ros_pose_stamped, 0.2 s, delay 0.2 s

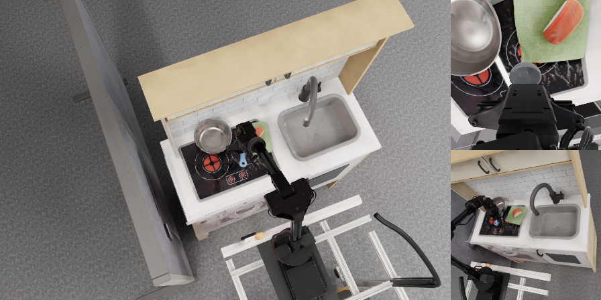R 302 35 139, -16 6 -99, -32 -95 0, 18. Camera -22 212 1341, 28 -11 -95, -35 -94 0
pose: {position: {x: 0.3019, y: 0.0350, z: 0.1387}, orientation: {x: -0.984, y: 0.159, z: 0.083, w: 0.016}}
gripper: {position: 0.0180}

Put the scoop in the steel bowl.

pose: {position: {x: 0.3753, y: 0.0827, z: 0.1518}, orientation: {x: -0.995, y: -0.081, z: 0.064, w: -0.002}}
gripper: {position: 0.0042}
